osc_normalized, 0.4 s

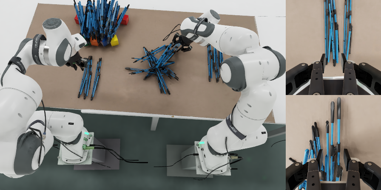R 591 -167 30, 4 44 -90, -50 -77 -40, 42. L 320 372 173, 0 0 -100, -2 -100 0, 34. Camera -188 -4 1097, 38 2 -93, 7 -100 0

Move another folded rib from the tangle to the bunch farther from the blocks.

[0.002, 0.001, -0.001, 0.000, 0.000, 0.000, 0.04, 0.002, 0.001, 0.001, 0.000, 0.000, 0.000, 0.24]
